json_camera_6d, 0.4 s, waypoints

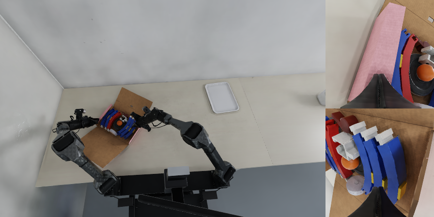R -183 107 1082, -70 34 63, 65 68 35, 0. L -433 76 1096, 48 -12 87, 87 -2 -49, 0. Camera 1070, 0 -49 -87
{"right": {"position": [-0.183, 0.107, 1.082], "rotation": [0.313, -0.652, 0.691, 0.647, 0.679, 0.348], "gripper": 0.000}, "left": {"position": [-0.433, 0.076, 1.096], "rotation": [-0.074, -0.992, -0.098, 0.873, -0.018, -0.487], "gripper": 0.000}}

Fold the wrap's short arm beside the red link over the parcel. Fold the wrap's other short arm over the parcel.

{"right": {"position": [-0.185, 0.114, 1.086], "rotation": [0.303, -0.648, 0.699, 0.666, 0.668, 0.332], "gripper": 0.000}, "left": {"position": [-0.408, 0.093, 1.100], "rotation": [-0.076, -0.995, -0.070, 0.849, -0.027, -0.528], "gripper": 0.000}}
